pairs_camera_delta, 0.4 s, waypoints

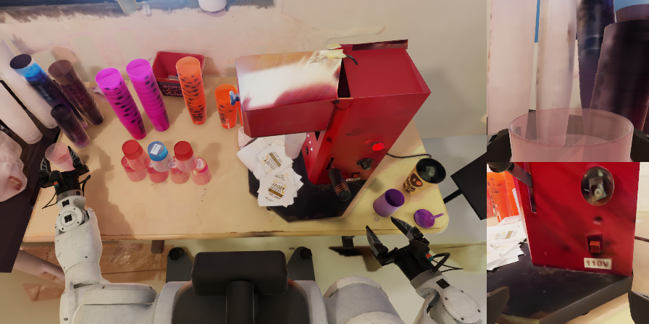R 397 186 873, -36 -66 66, 93 -31 20, 80. L -617 -26 1019, -41 -85 33, 91 -36 19, 70. Camera 1015, -1 -47 -88

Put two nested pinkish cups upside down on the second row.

L: position x=+11 y=-39 z=-75 rotation rx=-0.5 ry=-9.4 rz=+5.4 grip=-11
